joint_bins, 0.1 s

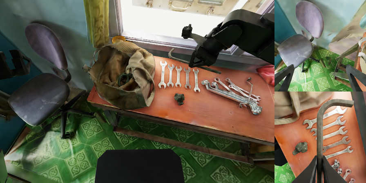R joints -60 49 68 -102 -72 8 77, 542 -196 151, 13 22 -97, 83 -55 -1, 11. L joints 3 -30 20 124 28 11 -82, 491 412 210, 75 16 -65, 21 -98 0, 100. Torso joints 80. Base. Camera 219 25 501, 50 -2 -87, -2 -100 1

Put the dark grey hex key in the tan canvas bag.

128 114 130 124 134 106 135 0 128 128 128 128 128 128 128 253 128 128 128 128
